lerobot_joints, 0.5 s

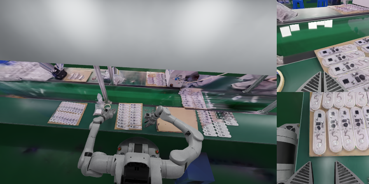R joints -15 -52 -65 -115 13 -52 65, 456 -61 73, -1 40 -91, 100 2 0, 44. L joints 75 33 -8 -104 -20 41 -26, 630 311 52, 79 -30 -54, -36 -93 0, 1. Camera -99 -4 1255, 65 3 -76, 7 -100 2
{"right_j1.pos": -15.0, "right_j2.pos": -52.4, "right_j3.pos": -65.4, "right_j4.pos": -114.7, "right_j5.pos": 13.3, "right_j6.pos": -51.5, "right_j7.pos": 65.3, "right_grip.pos": 36, "left_j1.pos": 75.2, "left_j2.pos": 32.9, "left_j3.pos": -7.9, "left_j4.pos": -104.0, "left_j5.pos": -20.0, "left_j6.pos": 40.8, "left_j7.pos": -26.1, "left_grip.pos": 1}

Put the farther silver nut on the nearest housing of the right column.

{"right_j1.pos": -15.0, "right_j2.pos": -52.4, "right_j3.pos": -65.4, "right_j4.pos": -114.7, "right_j5.pos": 13.3, "right_j6.pos": -51.5, "right_j7.pos": 65.3, "right_grip.pos": 37, "left_j1.pos": 88.0, "left_j2.pos": 38.2, "left_j3.pos": -14.4, "left_j4.pos": -109.4, "left_j5.pos": -21.7, "left_j6.pos": 33.5, "left_j7.pos": -36.6, "left_grip.pos": 0}
